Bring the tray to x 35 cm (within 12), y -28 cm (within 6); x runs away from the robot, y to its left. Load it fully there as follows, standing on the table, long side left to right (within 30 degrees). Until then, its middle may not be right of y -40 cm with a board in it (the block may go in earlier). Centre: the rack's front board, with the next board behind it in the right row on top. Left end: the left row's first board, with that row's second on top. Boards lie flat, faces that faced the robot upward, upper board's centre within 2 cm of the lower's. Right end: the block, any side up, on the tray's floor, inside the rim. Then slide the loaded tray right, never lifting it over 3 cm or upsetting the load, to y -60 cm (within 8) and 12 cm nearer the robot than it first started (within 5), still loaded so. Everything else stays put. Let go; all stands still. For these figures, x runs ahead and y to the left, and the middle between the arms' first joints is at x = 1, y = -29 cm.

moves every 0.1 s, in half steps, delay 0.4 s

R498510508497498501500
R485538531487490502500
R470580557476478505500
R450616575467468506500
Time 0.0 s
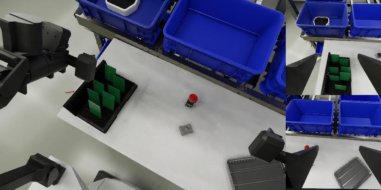C567 R589612270534561571590499457087 L457613332532563571591501458086

R430646582459460507500
R411668576456454505500
R398680557453452505500
R392680535454454504500
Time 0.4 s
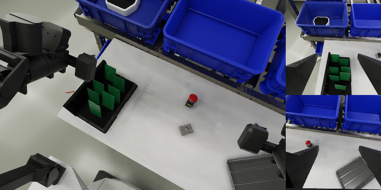C567 R585623278526570567594497467086 L457613332532563570591501458086

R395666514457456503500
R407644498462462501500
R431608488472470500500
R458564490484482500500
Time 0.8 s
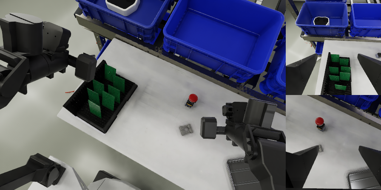C567 R567657291505589546600495499086 L457613332532563570591501458086

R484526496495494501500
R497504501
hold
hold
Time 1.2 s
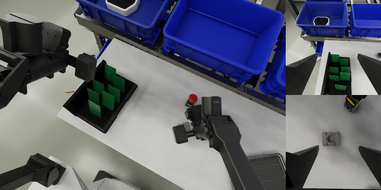C567 R550683290495597523597499524086 L457613332532563570591501458086

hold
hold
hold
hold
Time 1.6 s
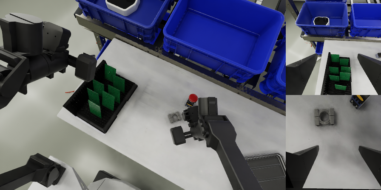C567 R549685290494597522597500526086 L457613332532563570591501458086

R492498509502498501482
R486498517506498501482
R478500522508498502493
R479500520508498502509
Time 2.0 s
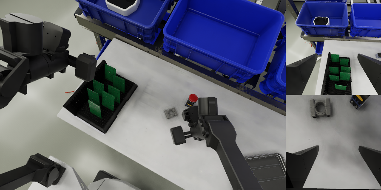C567 R549685290494597522597500526086 L457613332532563570591501458086

R480500519506498501500
R484500516506498501500
R485500514505498503500
R489500512503498502500
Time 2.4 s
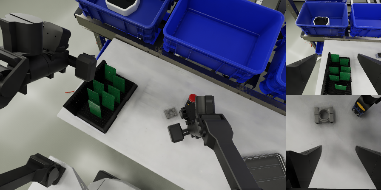C567 R546684293493596526596500527069 L457613332532563570591501458086

R487500511503498502500
R487500511
R490500510504498500500
R492500509
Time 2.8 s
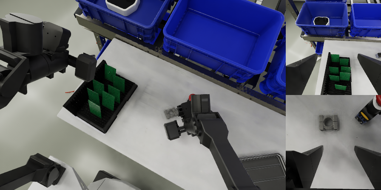C567 R543684296491595530596500528067 L457613332532563570591501458086

R493502508503500502500
R493500508
R493502505502500501500
R492500507
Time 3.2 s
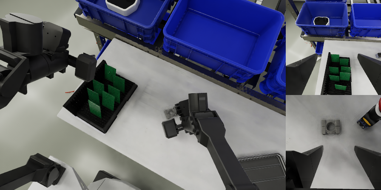C567 R541684299490594532596500530067 L457613332532563570591501458086

R493502505502498501500
R493500508
R494502506502498501500
R493500508
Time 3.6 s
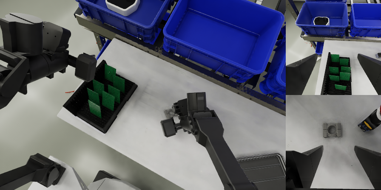C567 R540684300489594534596500530067 L457613332532563570591501458086

R493502505503498499500
R493502505
R494502506502500501500
R497500505
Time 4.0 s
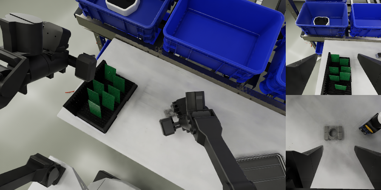C567 R539684302488593535595500530067 L457613332532563570591501458086

hold
hold
hold
hold
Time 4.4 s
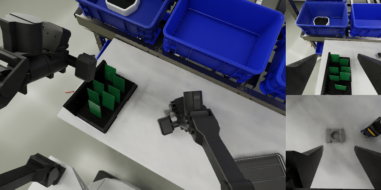C567 R537684303488592536595500531067 L457613332532563570591501458086

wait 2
R493506508511498504500
R487514515521498507500
R486518517526498508500
R486516517524498507500
R490510510514498503500
R494512510
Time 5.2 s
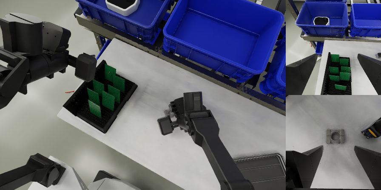C567 R536685304486590540595500532067 L457613332532563570591501458086

R497518510
R499514511
R496510507
R497506505
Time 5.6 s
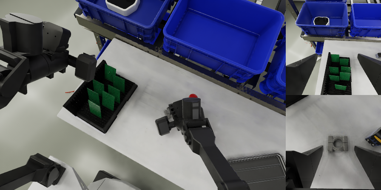C567 R534688307482584552595500533067 L457613332532563570591501458086

R500504504500500500472
R501500503502500501472
R499498502502500501484
R500500500500500500494
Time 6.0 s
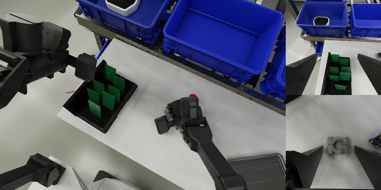C567 R533691308482584552594500533067 L457613332532563570591501458086

R498500499498500499494
R501500498500500500494
R504464489500500500504
R508434477
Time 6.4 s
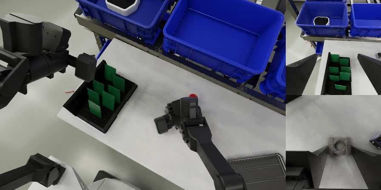C567 R533691309482583552594500533045 L457613332532563570591501458086

R505446487
R502482497
hold
hold
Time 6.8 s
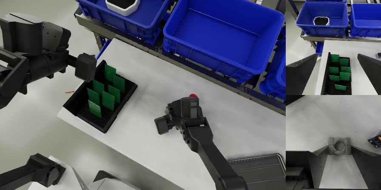C567 R534688307482584551595500532045 L457613332532563570591501458086

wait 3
R514500499500504500500
R549502498498518499500
R603504492496540500500
R652504481496562500500
R686508461495578501500
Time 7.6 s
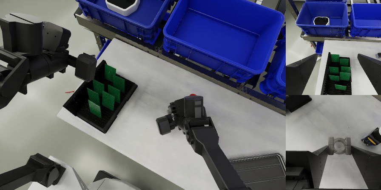C567 R534683306482584552595500532045 L457613332532563570591501458086

R708506439495588501500
R719504411497596501500
R714504383498600499500
R699506358498602499500
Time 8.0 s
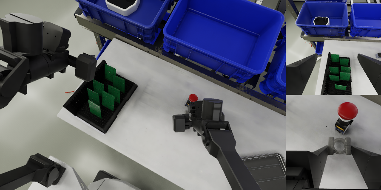C567 R557684303499585552600500501045 L457613332532563570591501458086

R676502345501598498500
R647500340502592497500
R613500346501582494500
R581500367501568494500
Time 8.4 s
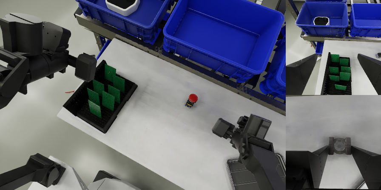C567 R599684284532586540579499439045 L457613332532563570591501458086

R555498396502550497500
R530498436501530498500
R511500476501512498500
hold
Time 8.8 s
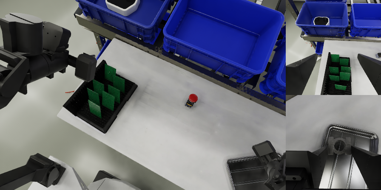C567 R627684253552584514529498404045 L457613332532563570591501458086

hold
hold
hold
hold
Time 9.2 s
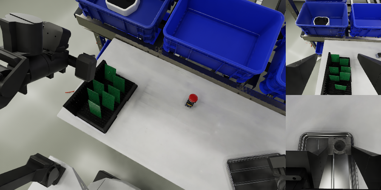C567 R632684242555583504511498401045 L457613332532563570591501458086

R500510507499498502500
R504518514499494502500
R502516513500494500500
R500516507
R500522500
R498520499
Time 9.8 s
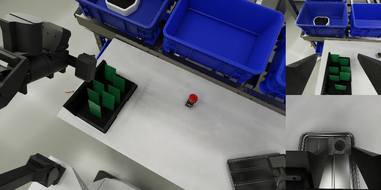C567 R632684242555583505511498401045 L457613332532563570591501458086

R498514499
R500508500499500502514
R500504500499500502510
R500500500500500500505
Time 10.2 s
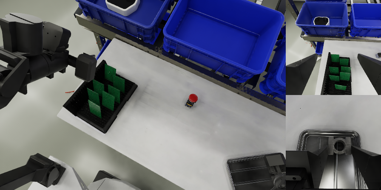C567 R632688244555583506514499401045 L457613332532563570591501458086

R500500500500500500494
R500500500500500500505
hold
hold
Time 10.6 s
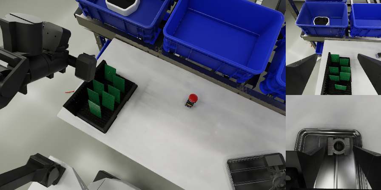C567 R632690244555584506514498401060 L457613332532563570591501458086

hold
hold
hold
R500480500
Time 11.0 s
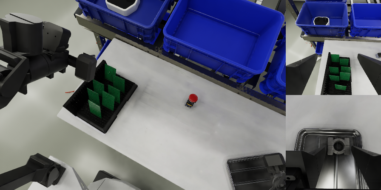C567 R632690244555583506514498401054 L457613332532563570591501458086

R500460500
R503466506496484502475
R506484510492470507475
R507492511489462507488
R507492511489464507509
R506494510489464507500
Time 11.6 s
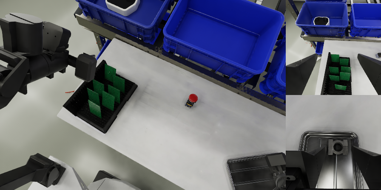C567 R633686244554584506514498401047 L457613332532563570591501458086

R506494510491464508500
R506494510491464508500
R507492511491464508500
R507494508489464507500
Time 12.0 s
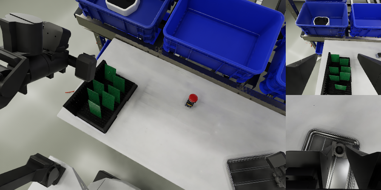C567 R634684246547587513538493408028 L457613332532563570591501458086

R506492510491462508500
R506494510491462508500
R506492510491464508500
R506494510489464507500
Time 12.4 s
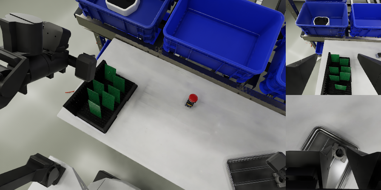C567 R635682248538591518560491421028 L457613332532563570591501458086

R506494510489464507500
R506494510491464508500
R507494508491464508500
R507492508489464507500
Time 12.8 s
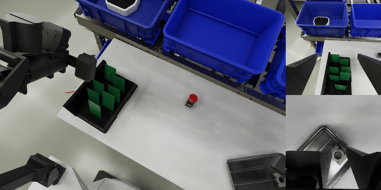C567 R637681250528594520577491437028 L457613332532563570591501458086

R507492508489464507500
R507492508491464508500
R506492510491462508500
R507494508489462507500
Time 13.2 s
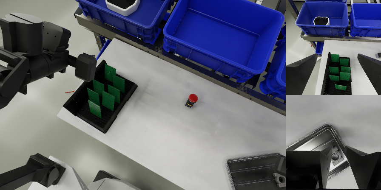C567 R638679252516597519592493461028 L457613332532563570591501458086

R507492508490464506500
R507492508491464508500
R507492508491464508500
R501496505494478506500
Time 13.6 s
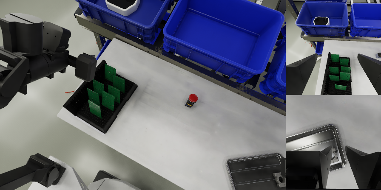C567 R639678253506598516599496483028 L457613332532563570591501458086

R501500503497492501500
hold
hold
hold
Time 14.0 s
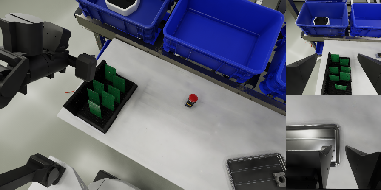C567 R641677255496599510599503511028 L457613332532563570591501458086

hold
R500512500
R500524500
R498532499
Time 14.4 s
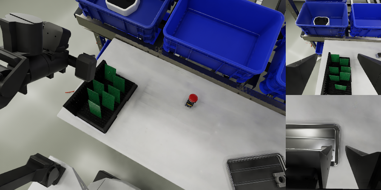C567 R641677255496600509599503513028 L457613332532563570591501458086

R498530499502502501500
R500528500
R500518500
R500516500
R498518499
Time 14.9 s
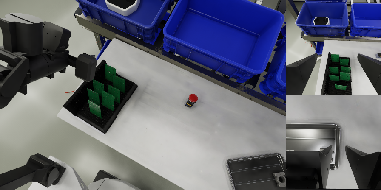C567 R641681255496600509599503513028 L457613332532563570591501458086

R500520500
R500520500
R500518500
R498516499
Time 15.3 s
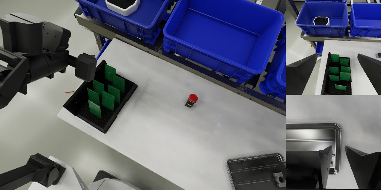C567 R641685255496599510599503512028 L457613332532563570591501458086

R498514499
R500512500
R500510500
R500510500
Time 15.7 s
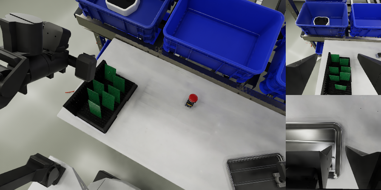C567 R641689255496599510599503512028 L457613332532563570591501458086

R500508500
R500508500
R498510499
R500506500
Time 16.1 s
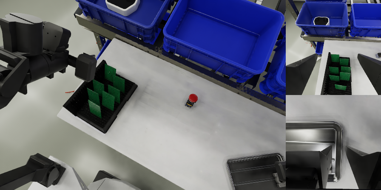C567 R640691255496599510599503512028 L457613332532563570591501458086

R498502499500500500472
R500500500501500498472
R500500500501500498486
R500500500500500500488
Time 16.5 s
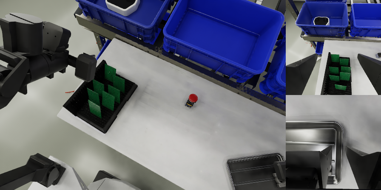C567 R640692255496599510599503512028 L457613332532563570591501458086

R500500500500500500488
R502500501500500500488
R500490500
R502478501
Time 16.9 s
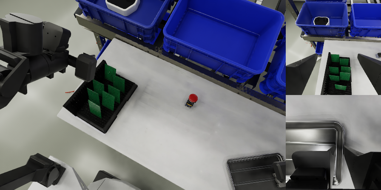C567 R640693255496599510599503512013 L457613332532563570591501458086

R500482500
R498492499
hold
hold
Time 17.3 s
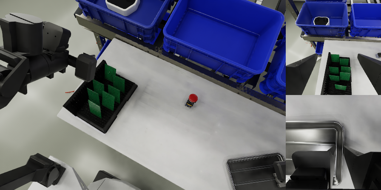C567 R640692255496599510599503512013 L457613332532563570591501458086

R496500502
R485500514500504500490
R467498530498506499490
R449500545497508501490
R433500554497510501490
R418500559497512501490
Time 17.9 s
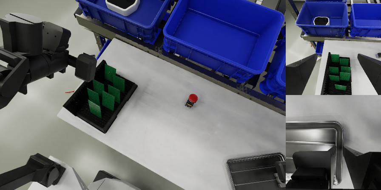C567 R640690256496599510599503511012 L457613332532563570591501458086

R402498564497512501490
R389500561497514501490
R379500558498516499490
R371500553498516499490
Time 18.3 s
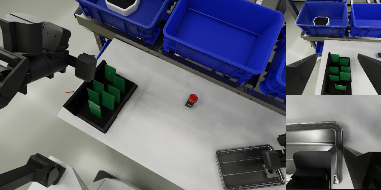C567 R631690263496600509600503507011 L457613332532563570591501458086

R365500543498516499490
R362500532499516497490
R362502520499518497491
R366502509501518498491
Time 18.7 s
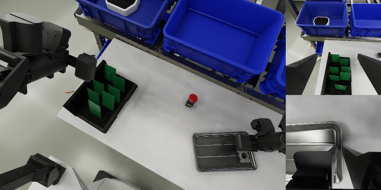C567 R606690277498600507600502496011 L457613332532563570591501458086

R374502499501516498491
R384502494503514499491
R394504488503514499491
R406504483503514499491
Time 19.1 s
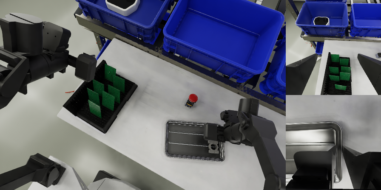C567 R579690284501600506599500484010 L457613332532563570591501458086

R421502480503512499491
R439500481502508501492
R458502485502506501492
R475500491
